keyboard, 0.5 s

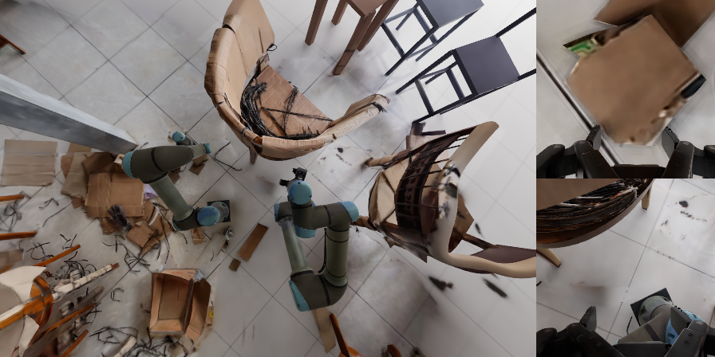R 167 780 39, 15 98 14, 94 -10 -31, 88. L -562 1313 372, 0 100 0, -98 0 -19, 73. Camera 1323, 4 99 9, 100 -4 0

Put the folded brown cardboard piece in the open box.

R> a41 f21 s8 k2 q19 l1 L> d34 s24 e8 x1
